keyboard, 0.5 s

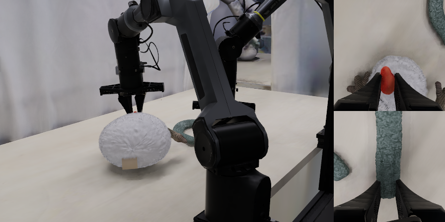R 150 322 1004, -1 100 5, 99 1 -13, 19. L -83 269 983, 9 99 13, 99 -8 -10, 16. Camera 370, 0 26 97, 100 0 0

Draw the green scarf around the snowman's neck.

R> d13 r23 w18 i4 q14 j2 x19 L> a4 r44 w5 i13 q11 j1 x16
